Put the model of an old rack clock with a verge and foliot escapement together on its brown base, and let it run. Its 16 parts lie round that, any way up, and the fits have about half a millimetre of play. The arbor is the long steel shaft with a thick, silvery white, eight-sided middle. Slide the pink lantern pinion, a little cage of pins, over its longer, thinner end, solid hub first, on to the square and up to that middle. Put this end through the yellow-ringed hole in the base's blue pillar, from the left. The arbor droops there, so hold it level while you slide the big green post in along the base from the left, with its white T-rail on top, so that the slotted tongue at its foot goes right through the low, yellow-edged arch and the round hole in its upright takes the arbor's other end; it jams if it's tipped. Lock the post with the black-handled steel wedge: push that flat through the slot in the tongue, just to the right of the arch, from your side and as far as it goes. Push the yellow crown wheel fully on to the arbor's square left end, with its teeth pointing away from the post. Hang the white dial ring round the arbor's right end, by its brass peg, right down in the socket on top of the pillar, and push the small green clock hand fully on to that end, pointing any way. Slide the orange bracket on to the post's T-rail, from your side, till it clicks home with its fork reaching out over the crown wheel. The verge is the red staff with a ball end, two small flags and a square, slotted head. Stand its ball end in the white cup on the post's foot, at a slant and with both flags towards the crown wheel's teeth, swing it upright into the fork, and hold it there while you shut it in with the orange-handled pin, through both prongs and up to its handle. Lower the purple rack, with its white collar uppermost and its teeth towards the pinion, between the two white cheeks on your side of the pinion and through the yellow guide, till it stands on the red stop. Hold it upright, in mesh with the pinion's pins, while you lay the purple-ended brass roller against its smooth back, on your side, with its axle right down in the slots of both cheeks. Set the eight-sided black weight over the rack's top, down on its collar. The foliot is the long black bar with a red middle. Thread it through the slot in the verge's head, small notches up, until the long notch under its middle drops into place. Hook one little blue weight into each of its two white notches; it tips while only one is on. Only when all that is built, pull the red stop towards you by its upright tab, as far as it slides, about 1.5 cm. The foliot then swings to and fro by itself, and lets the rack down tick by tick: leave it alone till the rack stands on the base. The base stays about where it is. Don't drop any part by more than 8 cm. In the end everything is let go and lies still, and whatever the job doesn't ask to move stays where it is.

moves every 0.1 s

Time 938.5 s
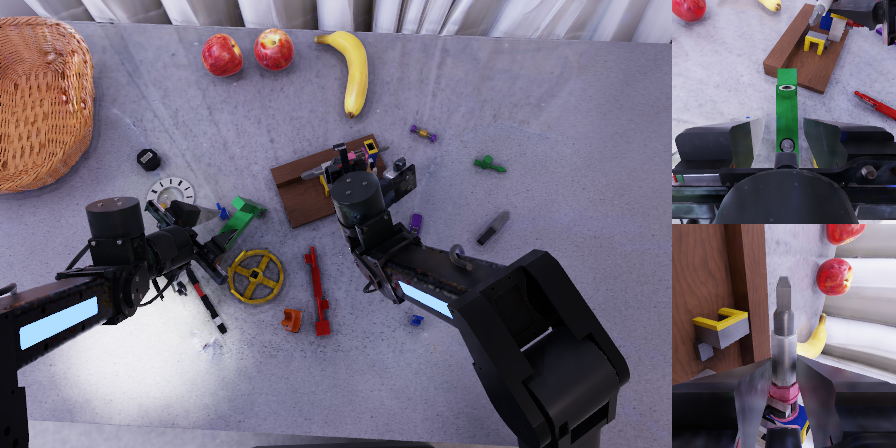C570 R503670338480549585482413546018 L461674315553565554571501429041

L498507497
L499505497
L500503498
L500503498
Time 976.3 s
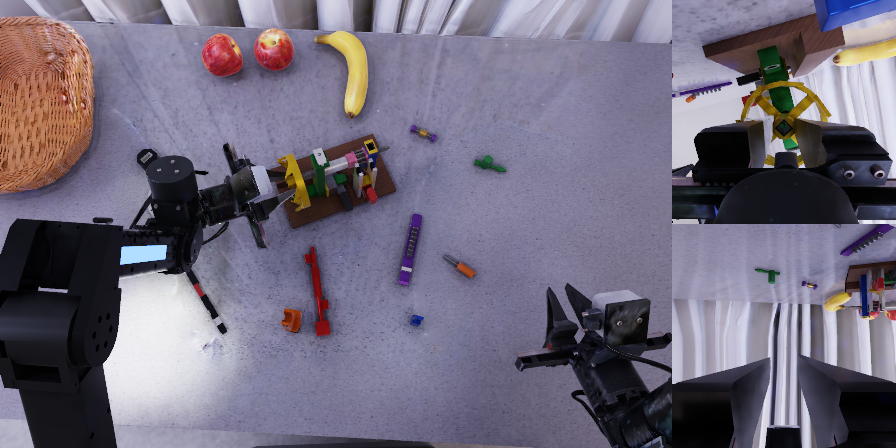C570 R573643280487540591401500486021 L487671331588523542465473589022

L499501502
hold
hold
hold
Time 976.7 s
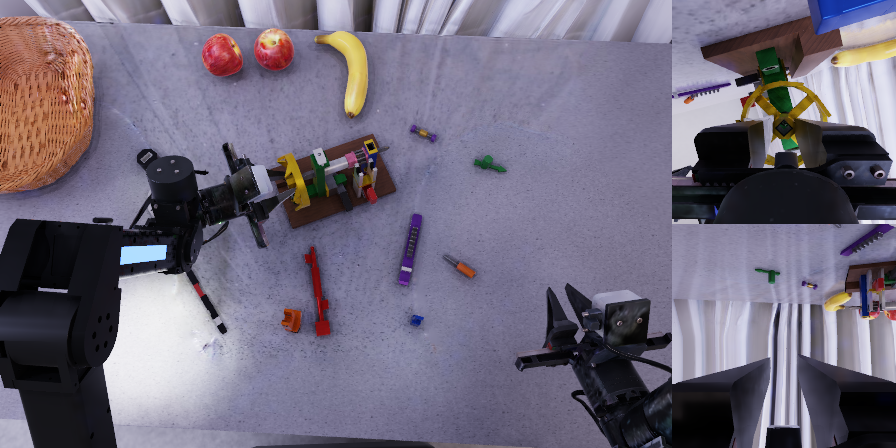C570 R573643280487540591401500486021 L487672332587524543464472589022

hold
L502500501
L505500502
L507500503
L507501504
L505502502
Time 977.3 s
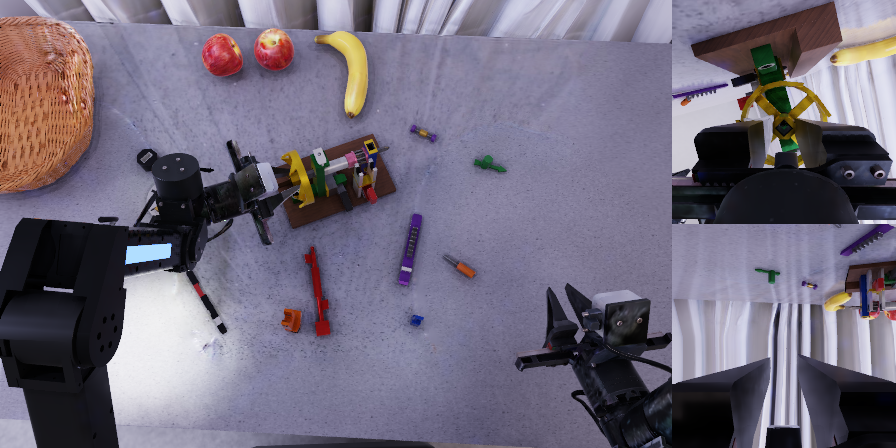C570 R573643280487540591401500486021 L489671333587524543464471589022

L507501502
L508500503
L508500502
L506501502
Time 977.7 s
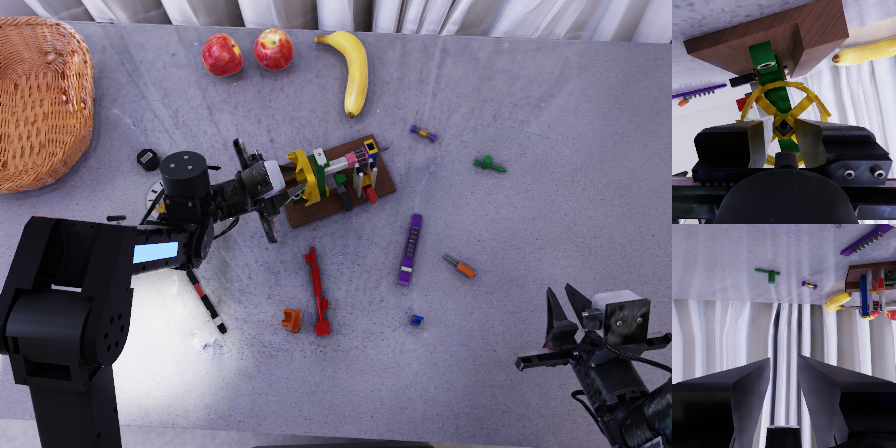C570 R573643280487540591401500486021 L491672334587524543464471589022

L505501502
L506501502
L506500503
L506501503
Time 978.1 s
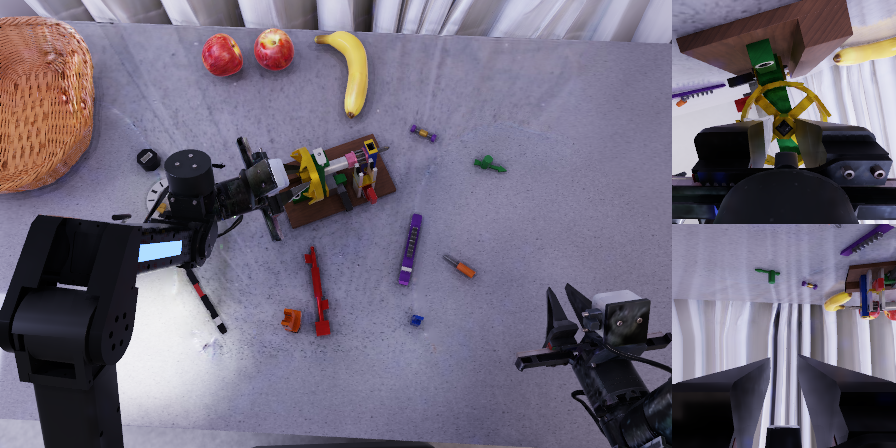C570 R573643280487540591401500486021 L492672334587524543464472589022

L507500502
L508500503
L500500500
hold
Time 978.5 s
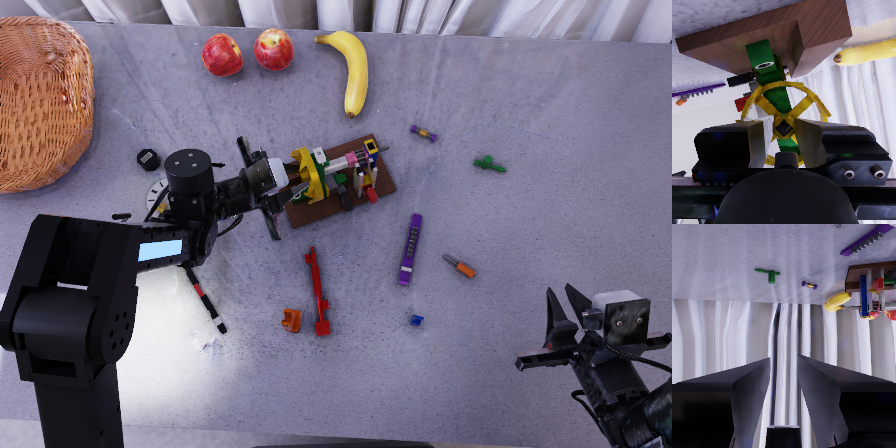C570 R573643280487540591401500486021 L492672334587524543464472589022

hold
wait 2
L501500500500500500514
L501500500500500500510
L500500500500500500507
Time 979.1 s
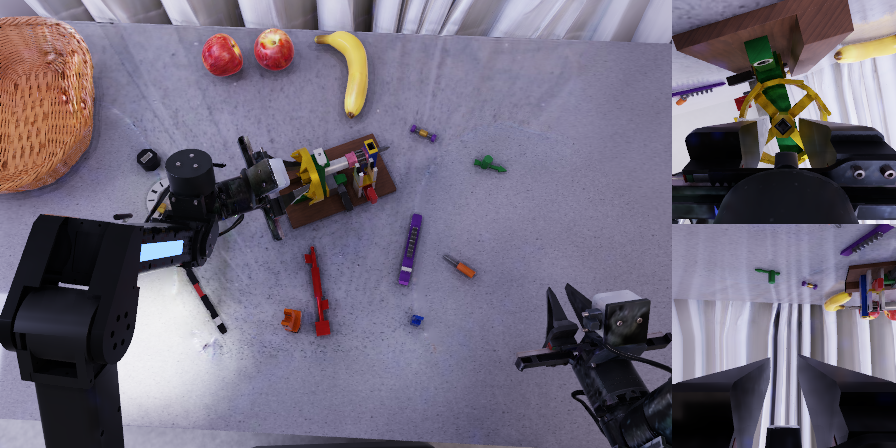C570 R573643280487540591401500486021 L493671334588523542465471589031

L499502500
L499502501
L499502500
L489501493496500500500
L480500486494501499500
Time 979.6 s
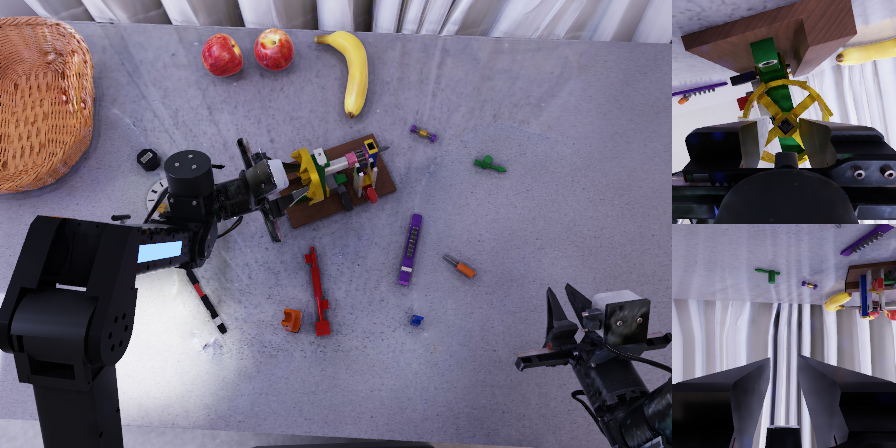C570 R573643280487540591401500486021 L491672333587524542464474590031

L478498485486497497500
L482498487480493497500
L490499485473491496500
L494500483468490495500
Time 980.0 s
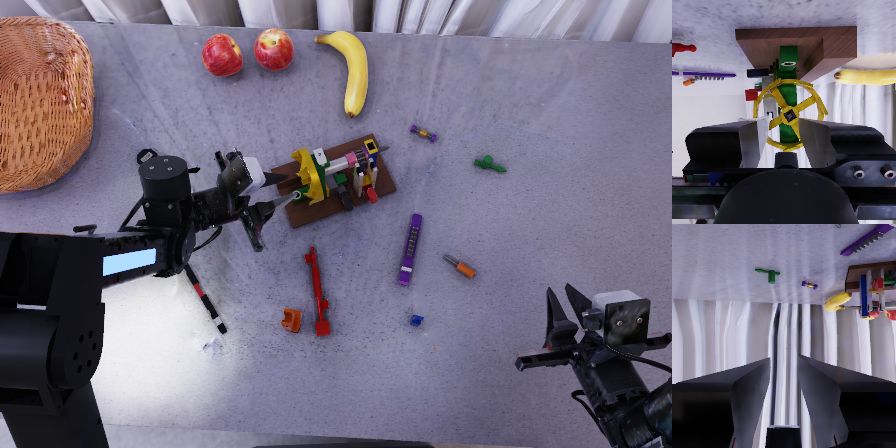C570 R573643280487540591401500486021 L485670328585530543457493590031

L496501480464488494500
L496501478462486494500
L497501474461484494500
L499502472460484494500
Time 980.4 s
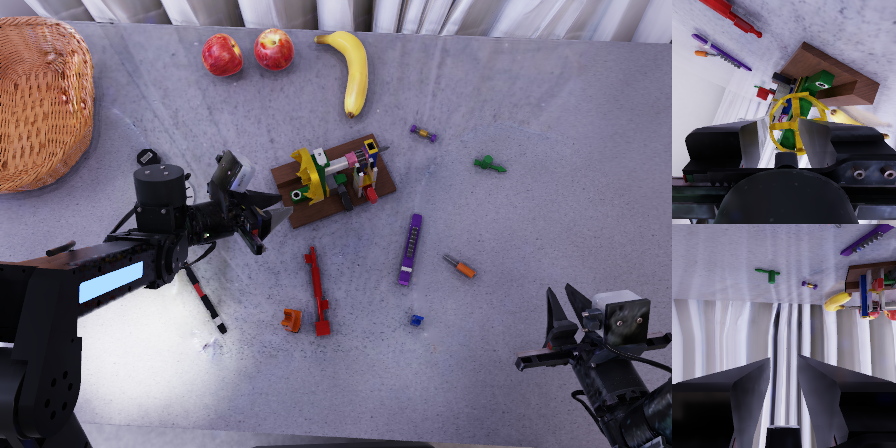C570 R573643280487540591401500486021 L483670318581544540443541571031

L499503470460483495500
L497504470460482495500
L496505470461481496505
L496506470461480497505
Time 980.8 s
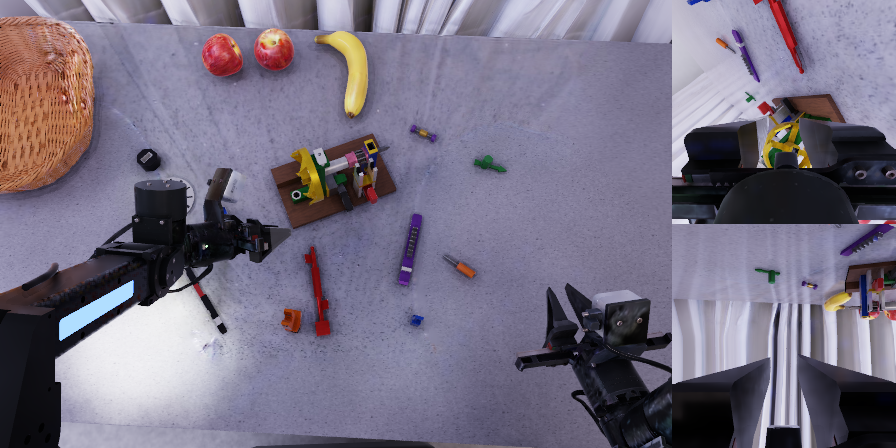C570 R573643280487540591401500486021 L483671308576555534435568535032

L496507470461479499506
L495508471462479500500
L494508472463478501500
L494509472463477502500
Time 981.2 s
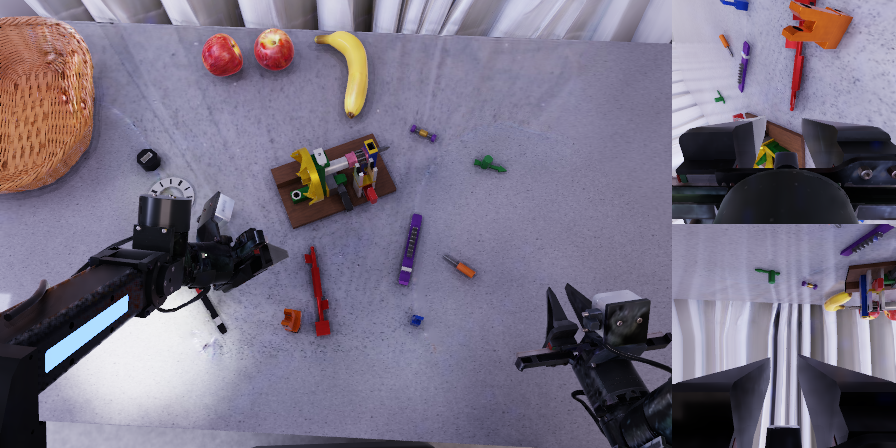C570 R573643280487540591401500486021 L482672297569568524434573483038

L493509473464476503505
L493509473464476504505
L492509475465475506500
L492508476465474507500
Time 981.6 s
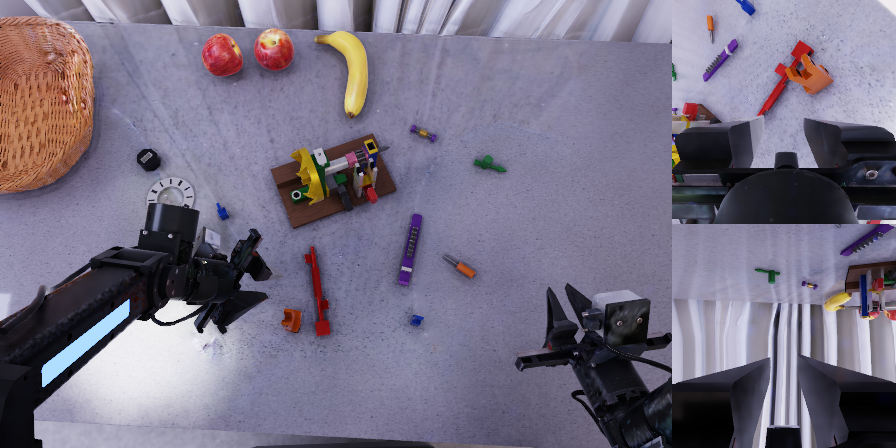C570 R573643280487540591401500486021 L480675286560579509446548431042

L492506477467473509500
L492505476467473510500
L496504478471476510500
L498503480474478510500
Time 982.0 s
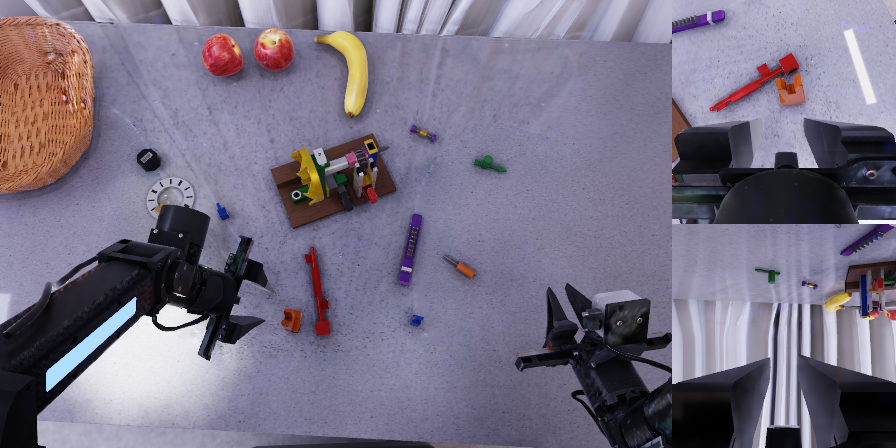C570 R573643280487540591401500486021 L479676279551586495469513406042

L507501486482485507500
L514500490489491504500
L511501494495496502500
L503501497497498502500
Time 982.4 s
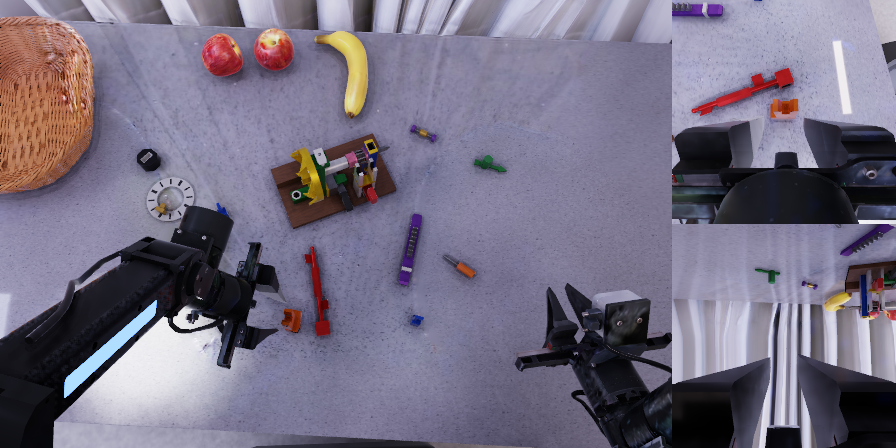C570 R573643280487540591401500486021 L483676276549587490478501403042

L499501499
L498502499
L498502498
L497502498
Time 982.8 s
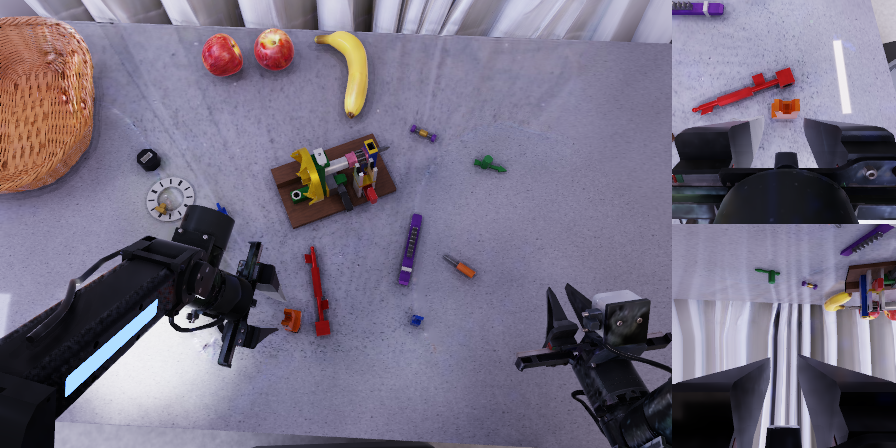C570 R573643280487540591401500486021 L483676277548587489478501402042

L498501498
L499501498
hold
hold
L502504501501499500500
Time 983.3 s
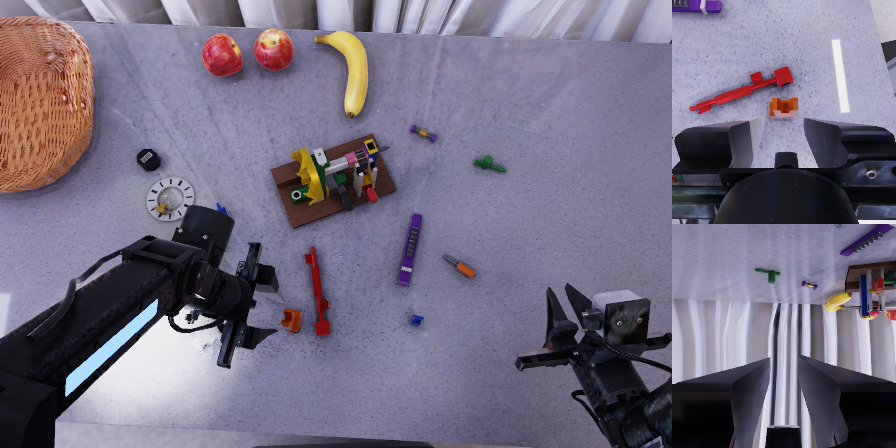C570 R573643280487540591401500486021 L483676276548587489478500402042

L504508503
L506511502
L508512501
L507511499
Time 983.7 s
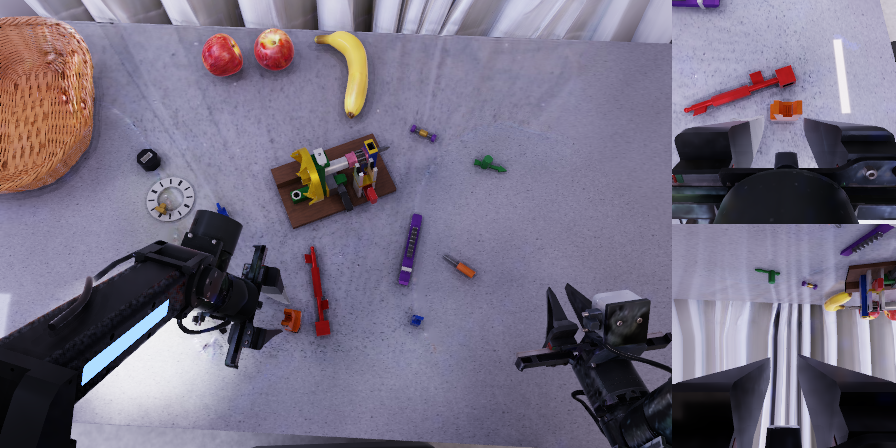C570 R573643280487540591401500486021 L484680276548587490479500402042

L506510499
L504507498
L503504497500501500500
L502502499500501500490
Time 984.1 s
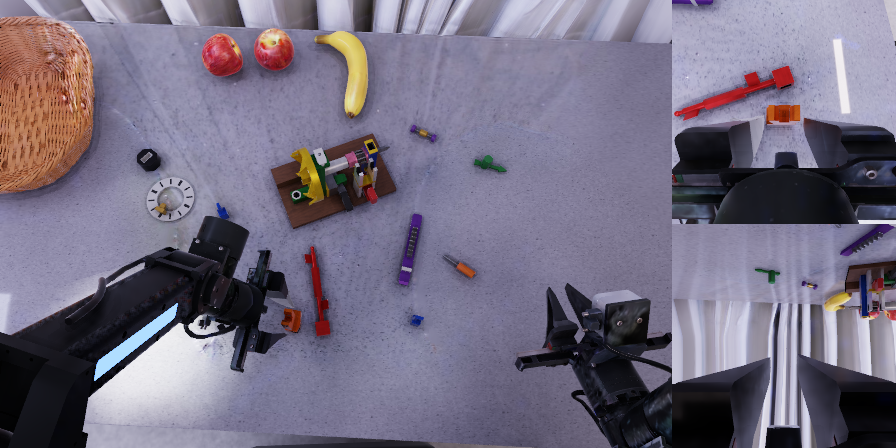C570 R573643280487540591401500486021 L486683275548587489479499402040

L502501500500501500490
L501500500500500499494
hold
hold
hold
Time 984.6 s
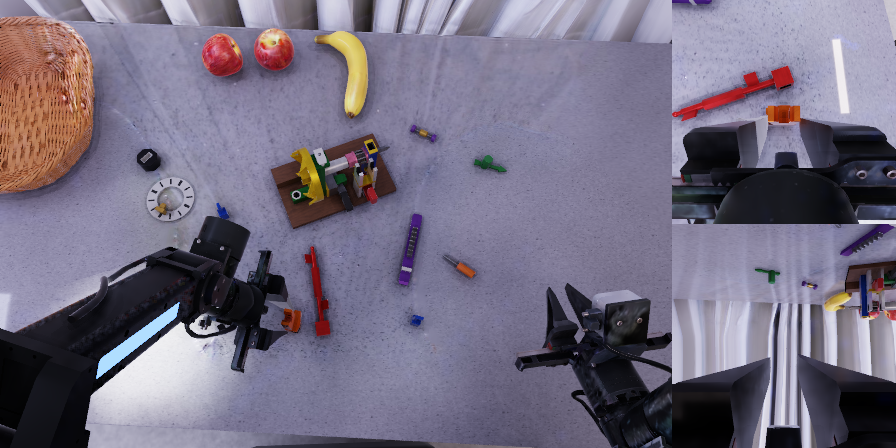C570 R573643280487540591401500486021 L486683275548587489479499402033

L501499500500500499477
L501500500500500500477
L501500500500500500486
L500500500501500500487
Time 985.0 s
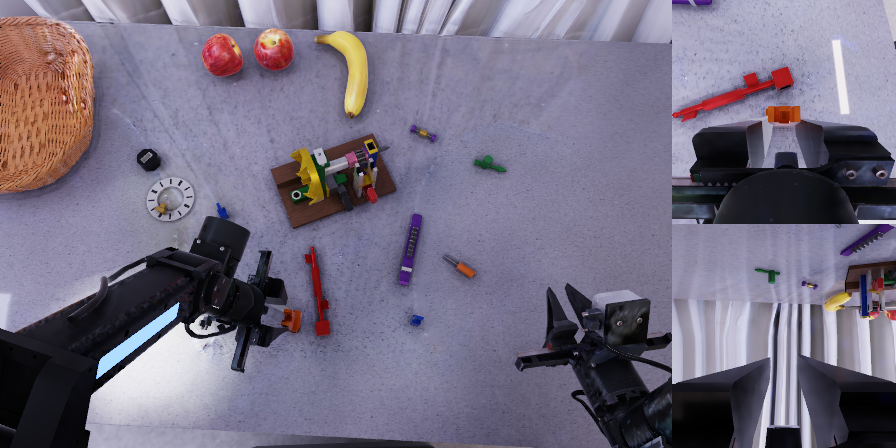C570 R573643280487540591401500486021 L486683275548587489479499402024

L500500500501500500487
hold
hold
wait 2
L500487497500503500490
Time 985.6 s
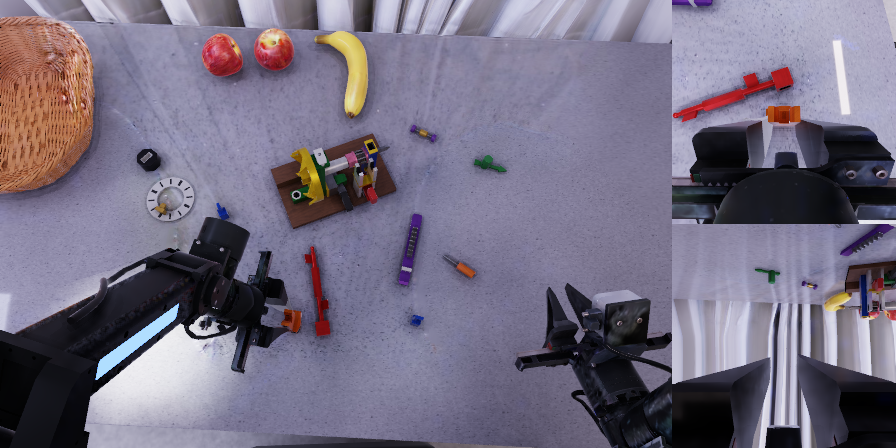C570 R573643280487540591401500486021 L486683275548587489479500402024

L501474495499505499490
L507469509511515494490
L512471522523524490490
L514478529529529488490
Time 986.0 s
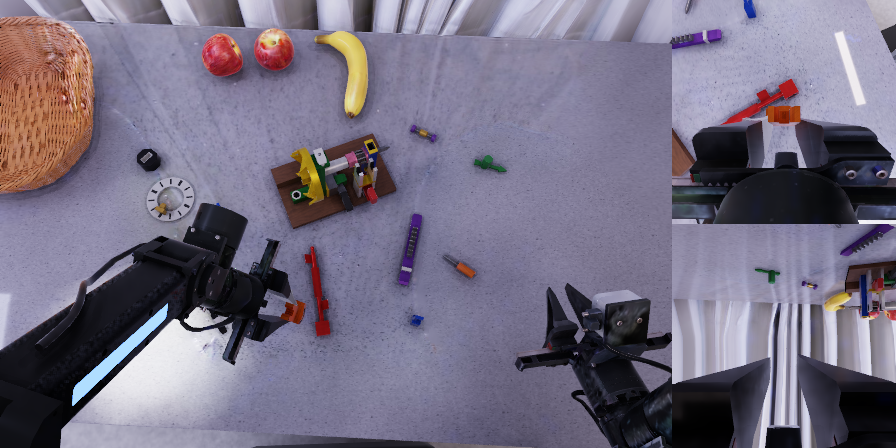C570 R573643280487540591401500486021 L488674278551586493460516410024

L514481530532530488490
L512485529532530490490
L512487527532530492490
L512487528533530493490
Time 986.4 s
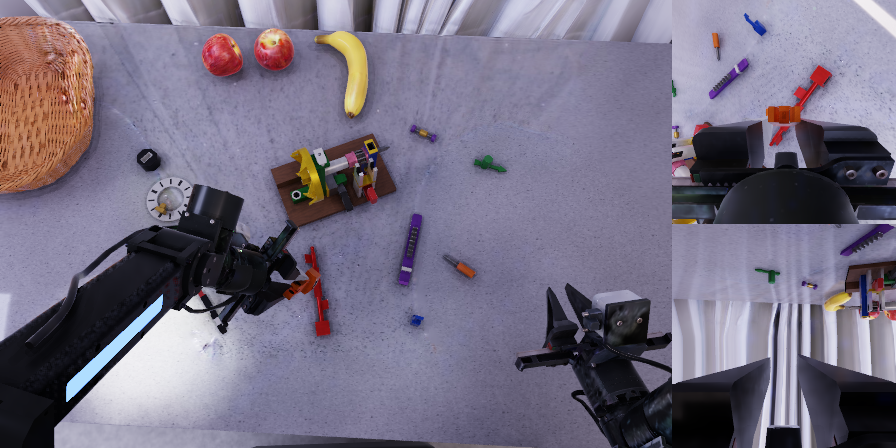C570 R573643280487540591401500486021 L491670287558582504439546436024

L512488527533529493490
L511488527534529494490
L511487526535529495490
L511487525536528496490
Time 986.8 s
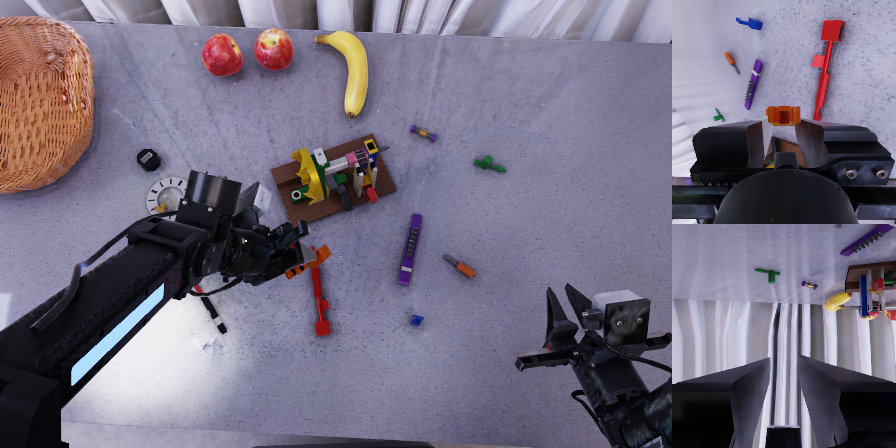C570 R573643280487540591401500486021 L493667296565575514426566488024

L511486526536527496490
L510486526537527497490
L510485525538527498490
L509484524538526498490
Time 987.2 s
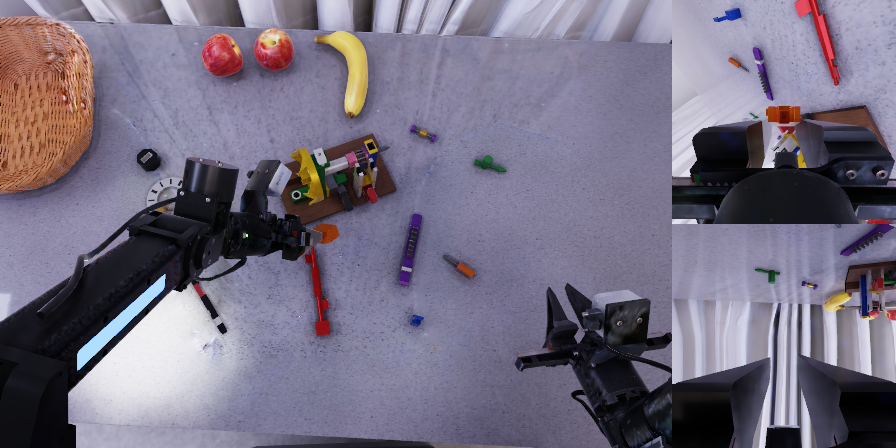C570 R573643280487540591401500486021 L495665305571567523430561538024

L509483524538526499490
L508483525538524500490
L507483524538523500490
L506484522535521500490
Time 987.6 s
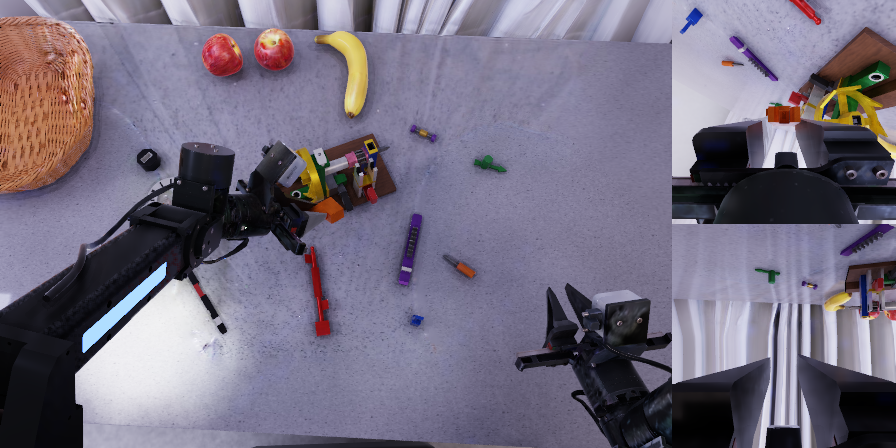C570 R573643280487540591401500486021 L496661312575559529443538573024

L505485521532519500490
L504487519528517501490
L503488517524515501490
L499491519518510500490
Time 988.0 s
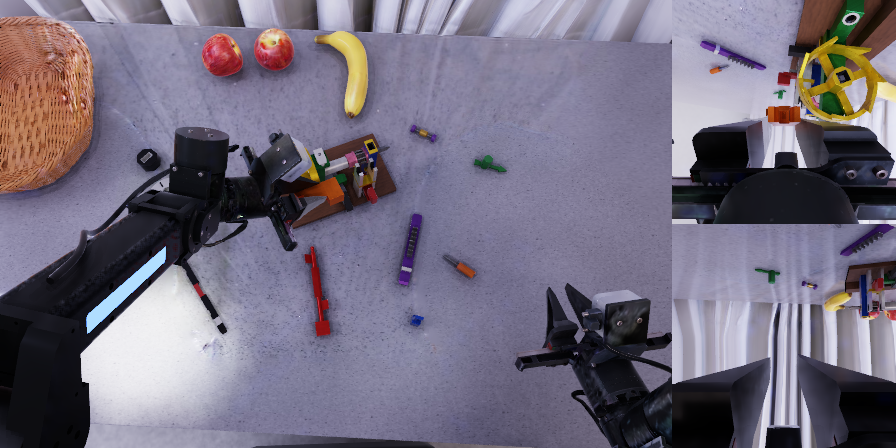C570 R573643280487540591401500486021 L497658321579552532459507591024

L497494521512506499490
L498495514507504499490
L501495505504503498490
L501497501502502498490
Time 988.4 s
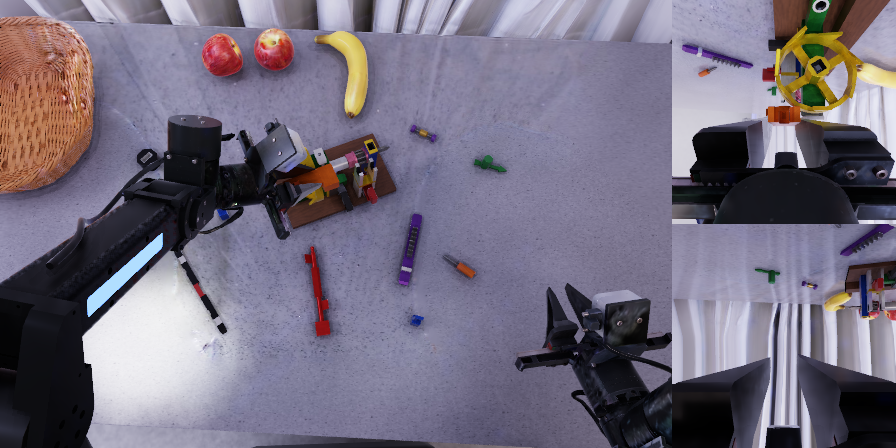C570 R573643280487540591401500486021 L495658325579550534461500592024

L501497501502502498490
L501497501502502498490
L502497501502502498490
L502497500
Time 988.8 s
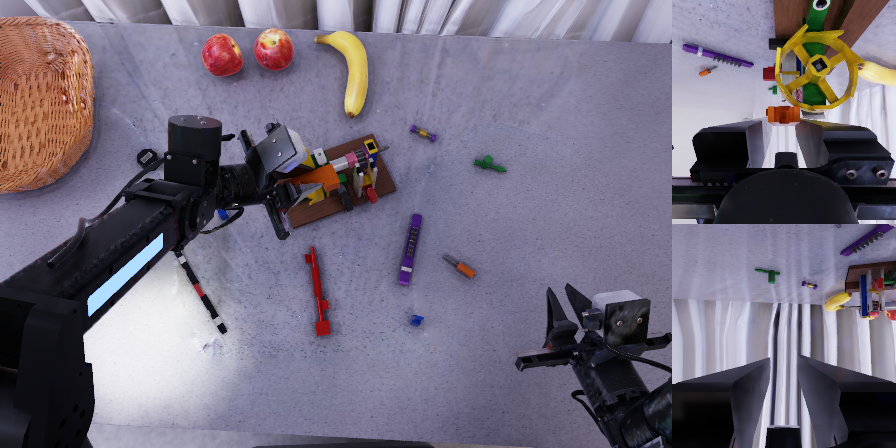C570 R573643280487540591401500486021 L495657325580549534462499592024

L501498500
hold
hold
hold
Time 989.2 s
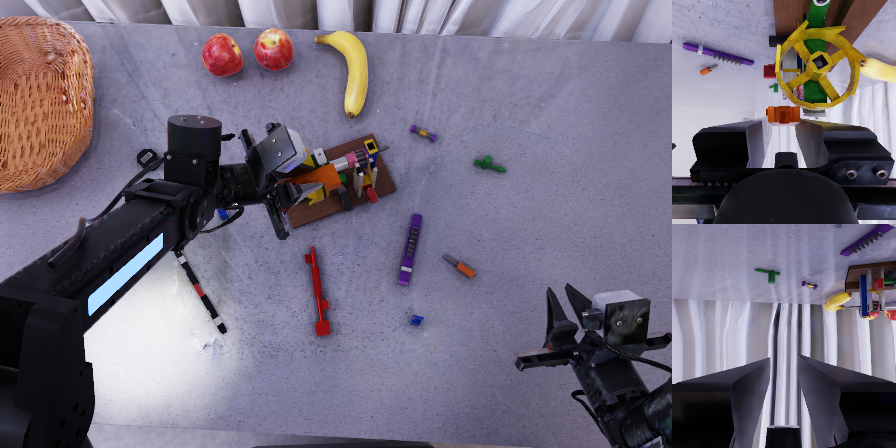C570 R573643280487540591401500486021 L496657325581548533463499593024

L500499501
L499499502
L499499503
L498499503
hold
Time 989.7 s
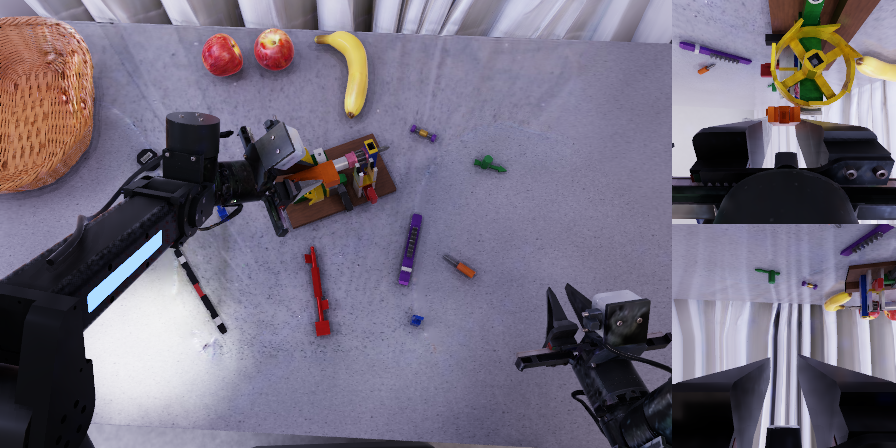C570 R573643280487540591401500486021 L495657326581548534462498593024

hold
hold
hold
L499500502
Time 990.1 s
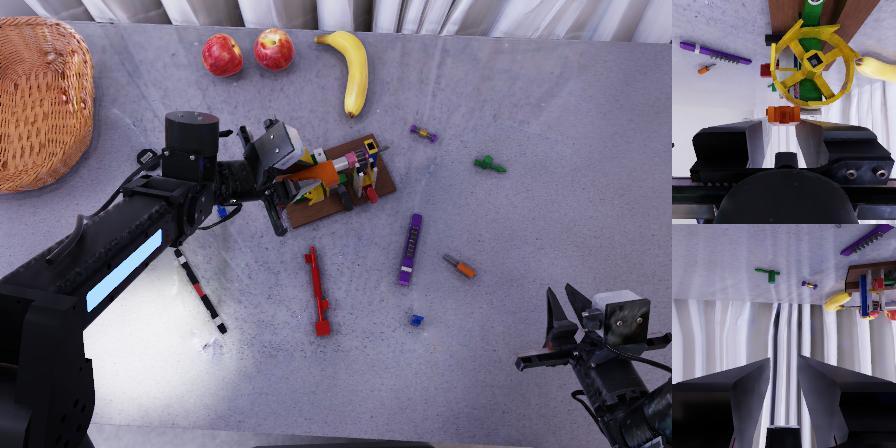C570 R573643280487540591401500486021 L495657326581548533463499593024

L499500504500501500490
L498500506
L497501507
L498501505
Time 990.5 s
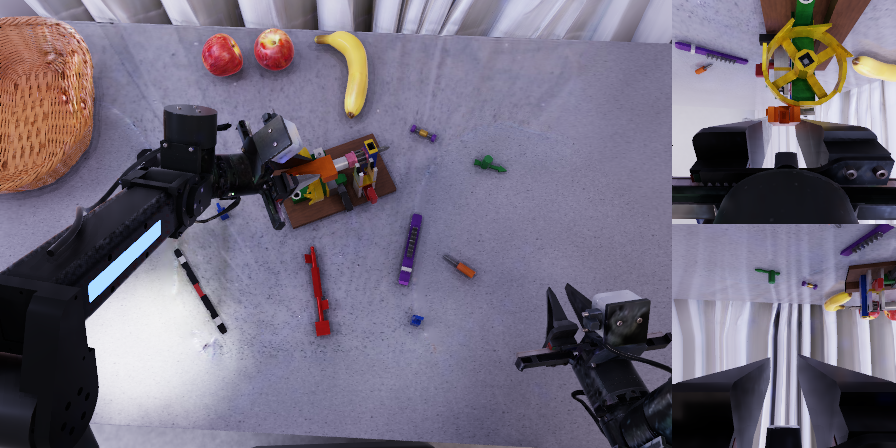C570 R573643280487540591401500486021 L494657329581548533463499593024

L498500505
L498500506
L498500505
L498500505
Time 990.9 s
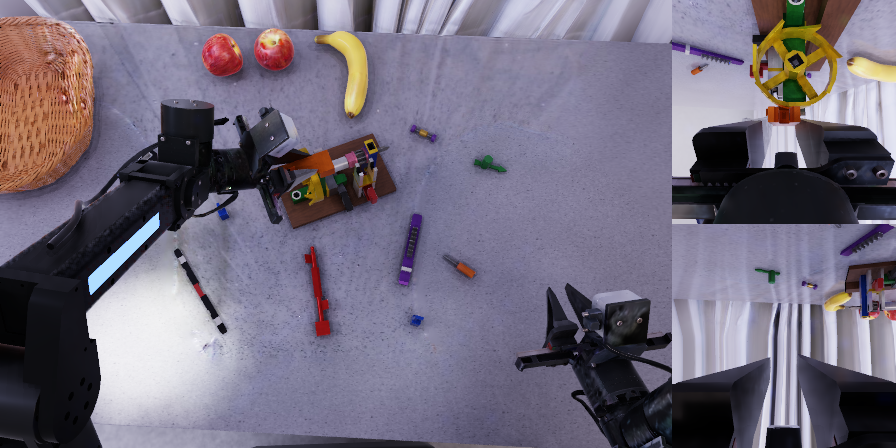C570 R573643280487540591401500486021 L493657331581548533463499593024

L498500506
L499500505
L498500506
L497500508
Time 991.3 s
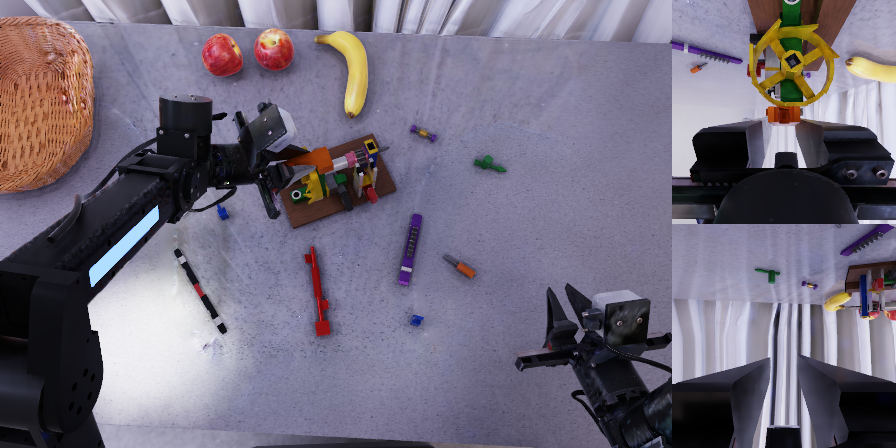C570 R573643280487540591401500486021 L493657332582548532464500593024

L498501507
L497501508
L496500510
L497500509
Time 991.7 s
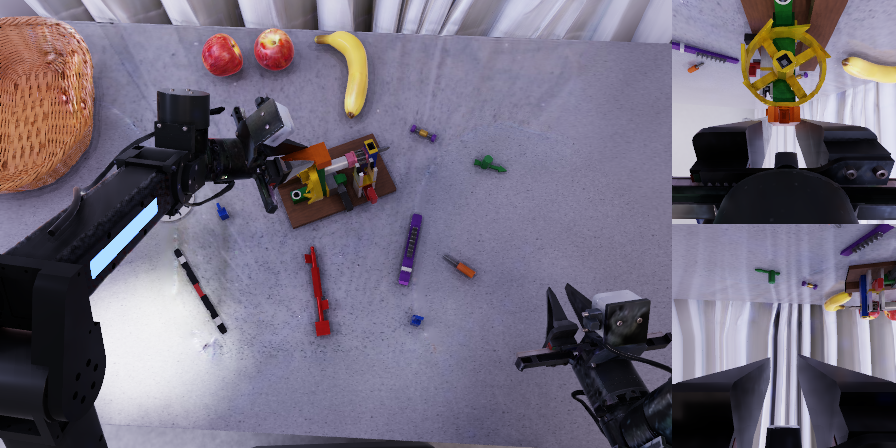C570 R573643280487540591401500486021 L492657334582548531464501593024

L497500508
L497500510
L497500511503499502490
L500500500500500500490
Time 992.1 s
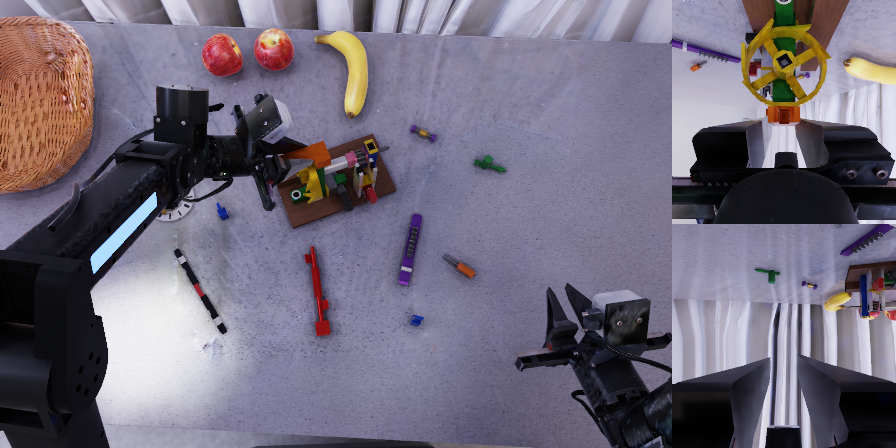C570 R573643280487540591401500486021 L492657334583547529466503594024

hold
hold
L499500502
L499500502
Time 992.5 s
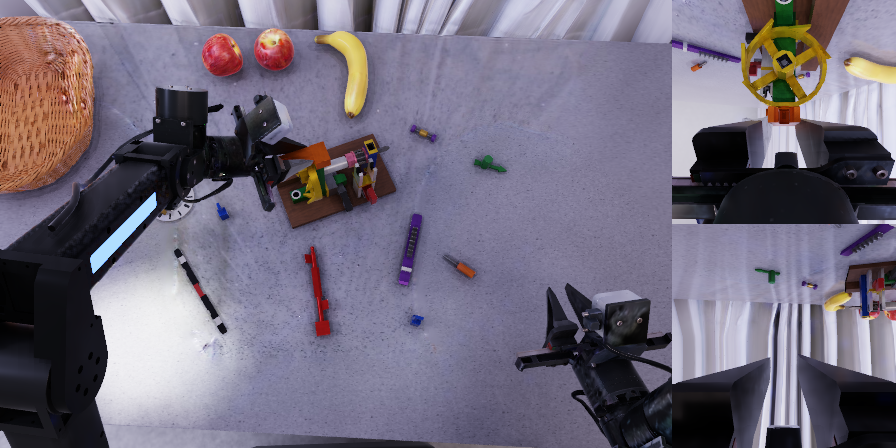C570 R573643280487540591401500486021 L492657334583547529466502594024

L499500502
L499500502
L499500502
L499500502
L499500502
L499500502500500501514
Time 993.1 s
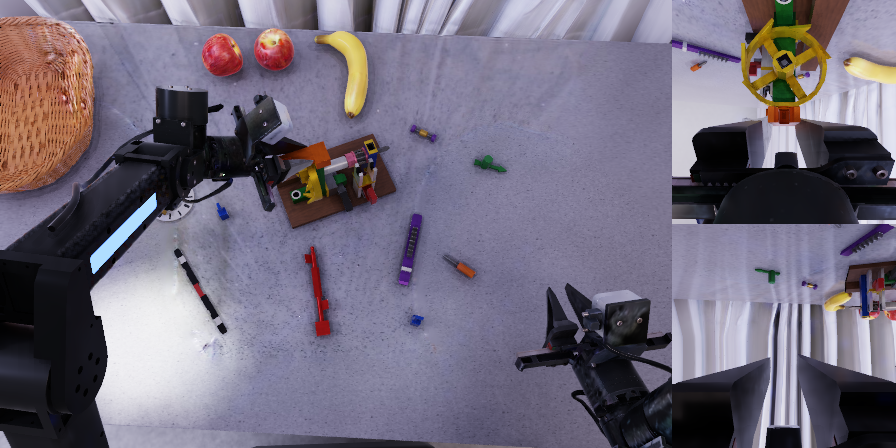C570 R573643280487540591401500486021 L492657334583547529466502594025

L499500501500500501510
L500500501500500500507
L501501497
L501501497
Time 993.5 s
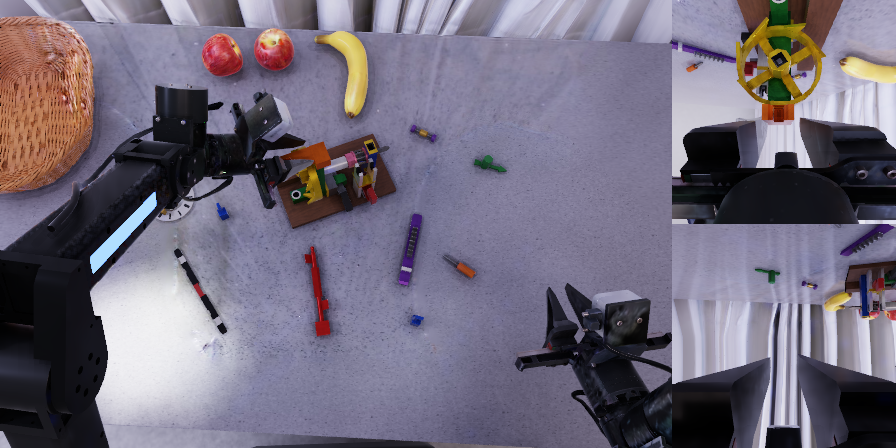C570 R573643280487540591401500486021 L492657335582548531465501594033

L501501497
R499504504490503507500 L492496492499502499500
R497508507481506515500 L484492487498503499500
R491512515471508519500 L477488490498499501500
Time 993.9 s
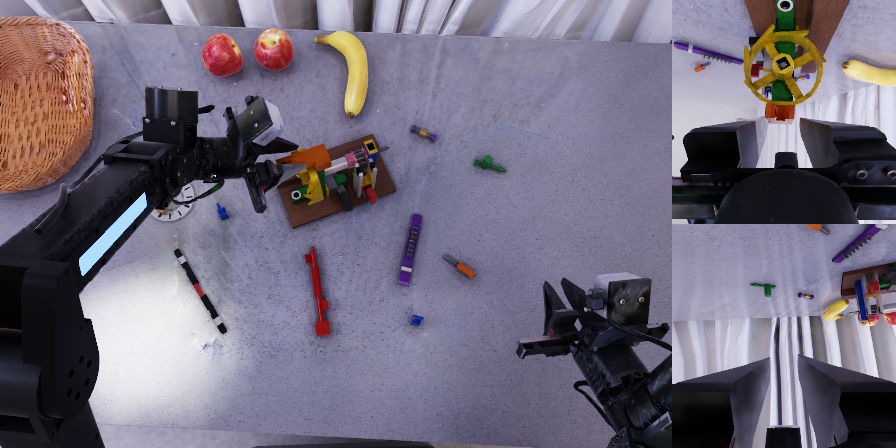C570 R572644283485552584401488490021 L488655333583548529465503594033

R485514520466508520500 L477486494499496502500
R478518526462509516500 L474481494500492502500
R474524528460509512500 L469476491501489502500
R467534527460509505509 L461468484501484502500
